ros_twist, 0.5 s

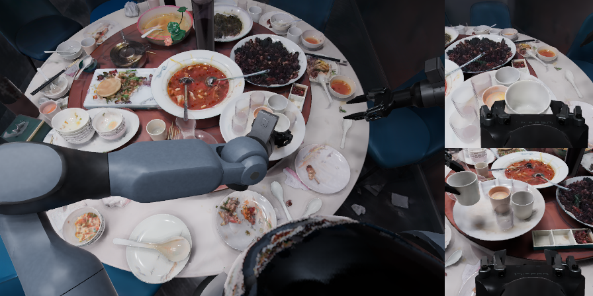R 368 -527 259, 53 49 -69, 67 -74 0, 63. L 409 -285 266, 45 -67 -59, -83 -56 0, 73. Camera 91 48 886, 45 -21 -87, -43 -90 0

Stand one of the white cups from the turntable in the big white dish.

right_twist: {linear: {x: -0.001, y: 0.000, z: -0.001}, angular: {x: 0.00, y: 0.01, z: 0.00}}
right_gripper: {position: 0.063}
left_twist: {linear: {x: 0.004, y: -0.042, z: -0.003}, angular: {x: 0.00, y: -0.01, z: 0.01}}
left_gripper: {position: 0.056}
